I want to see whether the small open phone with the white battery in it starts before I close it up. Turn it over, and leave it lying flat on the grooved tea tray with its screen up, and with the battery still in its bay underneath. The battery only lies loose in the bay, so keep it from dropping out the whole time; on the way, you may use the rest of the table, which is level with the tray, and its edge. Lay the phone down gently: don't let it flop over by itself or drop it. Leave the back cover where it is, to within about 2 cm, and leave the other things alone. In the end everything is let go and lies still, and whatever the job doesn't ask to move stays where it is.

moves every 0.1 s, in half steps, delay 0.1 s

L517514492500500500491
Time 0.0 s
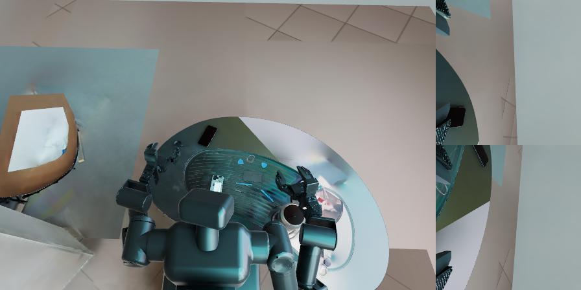C561 R582761369477527593597502524083e580776239 L443763400517530594598499482082e423788279

L532528486500500500491
L559550470498502500492
L573562460e477488419
L587572449488504501500e481490445
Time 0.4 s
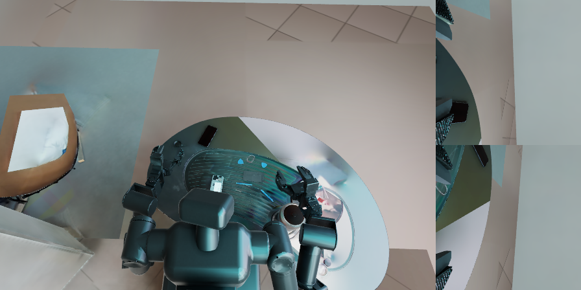C561 R582761369477527593597502524083e580776239 L450768397516528595599499484073e424788272

L589578444478504503500
L593564441476504504500
L592556439478504503500
L592550435480506503500e529506499
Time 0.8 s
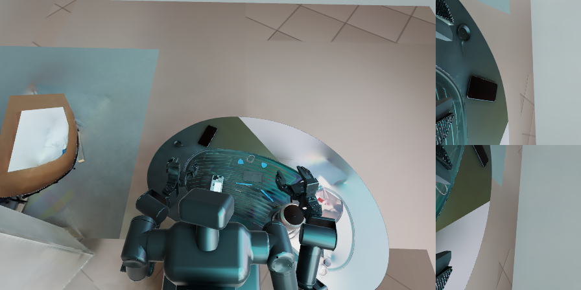C561 R582761369477527593597502524083e580776239 L466782386516541590599500483073e426788266

L589550432478506503500e529504499
L588550428477506506500
L588542428478504503500
L585536426480504503500
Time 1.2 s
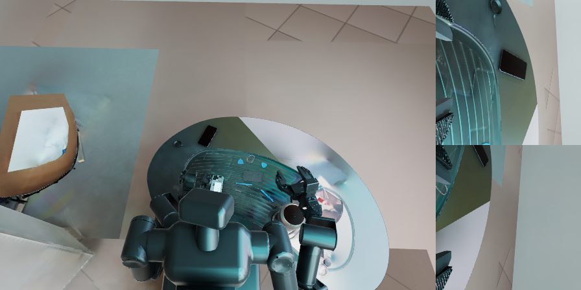C561 R582761369477527593597502524083e580776239 L482792373516555582598500481073e435789264

L581538423480504503500e546496479
L570530432482504502500e533496484
L560526441486504501500
L541516457490502500500
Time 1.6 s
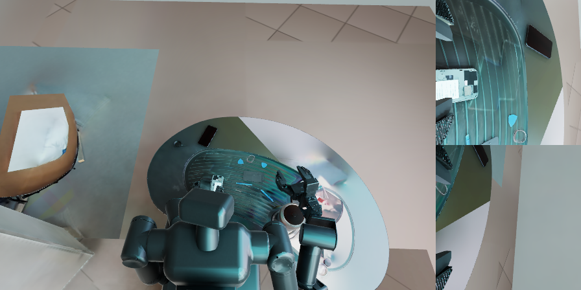C561 R582761369477527593597502524083e580776239 L496798360515565574598500480073e444788261

L530512468492502500500e501500504
L515506486
L505502497
hold
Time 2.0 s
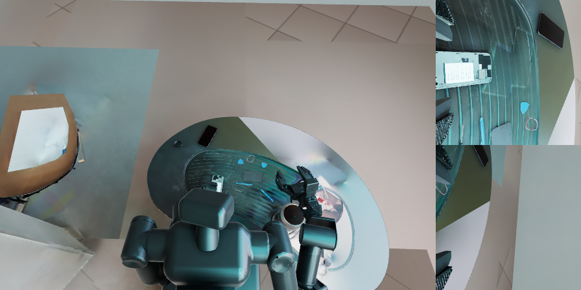C561 R582761369477527593597502524083e580776239 L501800354516568571598499479073e446788260

hold
L500510500497498503500
L502522500492496502500
L504538501486494501500
L501548504482492504500
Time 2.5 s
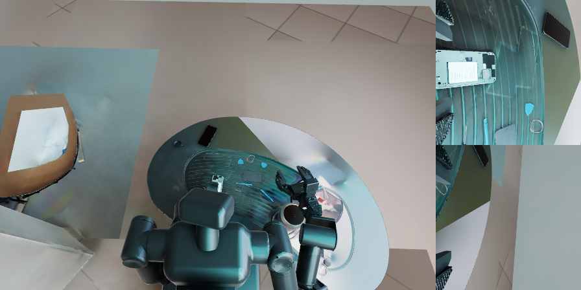C561 R582761369477527593597502524083e580776239 L501803354514571569598500480073e446788262

L502544508488494503500
L502536510
L501526504e459504520
L500516500e464504521
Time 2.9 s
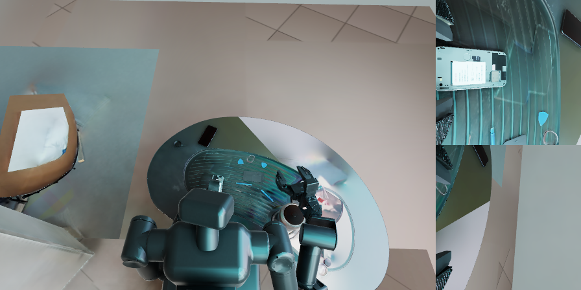C561 R582761369477527593597502524083e580776239 L502811355511576564599499484073e443789266

L500506502
hold
hold
hold
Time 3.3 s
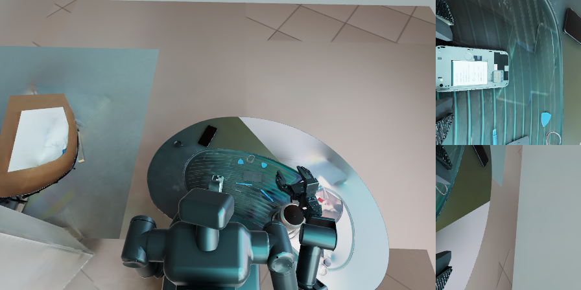C561 R582761369477527593597502524083e580776239 L502813355511576564599500484073e439790268

hold
L500500500500500500460
L500500500500500500460
L500500500500500500460
L500500498500500500460
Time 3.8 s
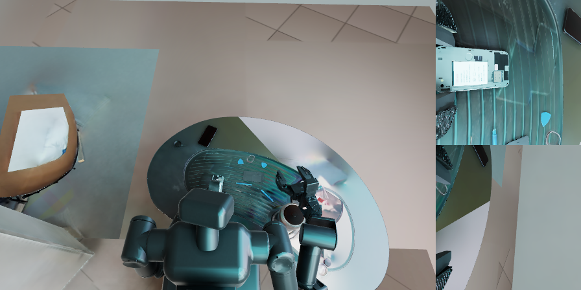C561 R582761369477527593597502524083e580776239 L502813355511576564599500484059e439790268

L500500500500500500460
L500500500500500500460
L482490500500506500490
L464480502500510500490
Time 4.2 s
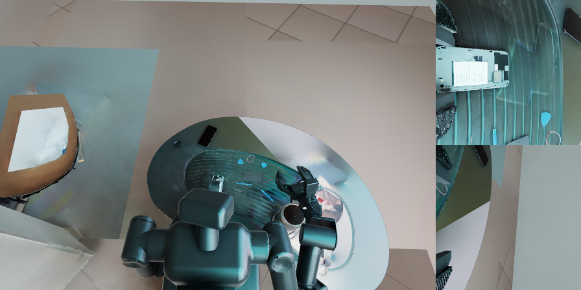C561 R582761369477527593597502524083e580776239 L502813355512576564598499482059e438790268

L429478511500518502490
L408480511500526500490e382486540
L384482515502528501490e327466543
L376486513505530503490
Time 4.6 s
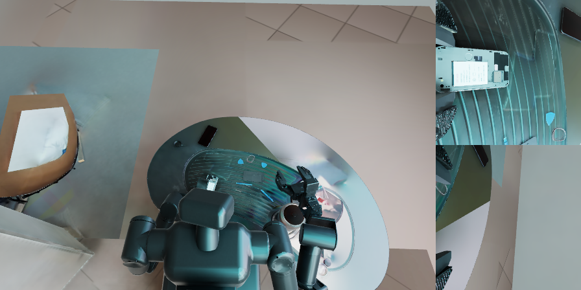C561 R582761369477527593597502524083e580776239 L489809355523577560594498466059e424787271

L383488501503526503490
L387492490501520504490e348400466
L396496475501516504490e360380439
L396498467503514505490
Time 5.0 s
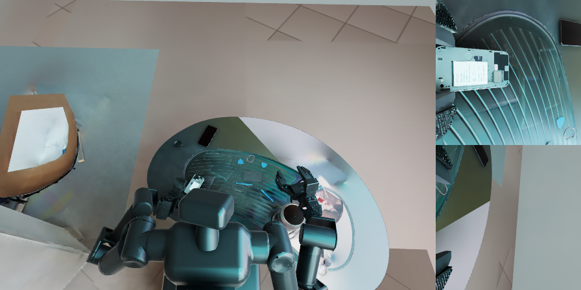C561 R582761369477527593597502524083e580776239 L468807354534576555586498450059e393772269

L405502446500510502490
L403504439499504504490
L407510421
L410512414
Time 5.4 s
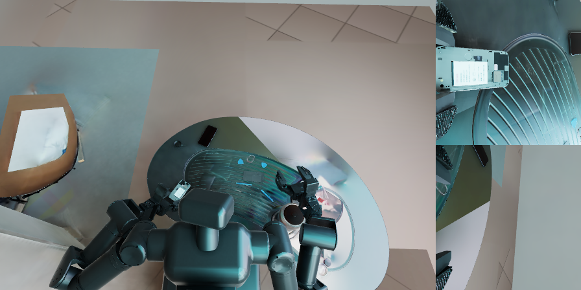C561 R582761369477527593597502524083e580776239 L450806345537575554583500444059e381748247

L421516410
L430520414497496503490
L451520431
L463522447
